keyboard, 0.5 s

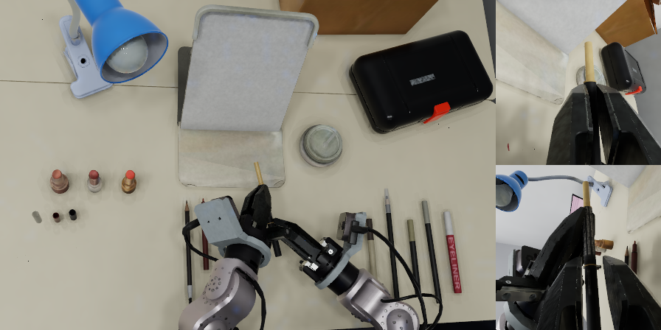R 234 789 163, -78 1 62, 15 97 17, 17. L 203 780 207, 31 31 90, 61 -79 6, 9. Camera 874, 22 93 29, 97 -23 0

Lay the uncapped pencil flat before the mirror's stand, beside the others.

R> d79 f14 s27 i2 e6 l32 z7 L> a6 f8 s4 k2 e1 j6 x9
